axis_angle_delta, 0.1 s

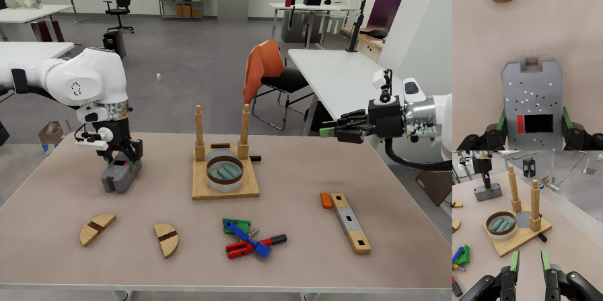R 467 -277 222, 43 79 -44, 88 -48 0, 29. L 509 306 42, -17 3 -99, 14 99 0, 69. Camera -78 -1 563, 79 -2 -61, -1 -100 3

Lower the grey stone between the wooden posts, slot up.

right position: 0.0 0.0 0.0; rotation: 0.41 0.13 0.90 0.1; gripper: 2.9
left position: -0.1 0.0 0.2; gripper: 3.0
